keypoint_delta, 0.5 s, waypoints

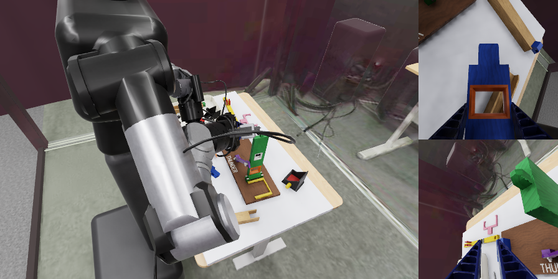R 114 589 617, 63 39 67, 18 77 -62, 21. L -32 729 587, 24 71 -66, -48 -51 -71, 52. Camera 821, 0 72 69, 100 0 0

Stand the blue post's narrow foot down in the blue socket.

R500500500501504497499497503 L522479529534513527461485469
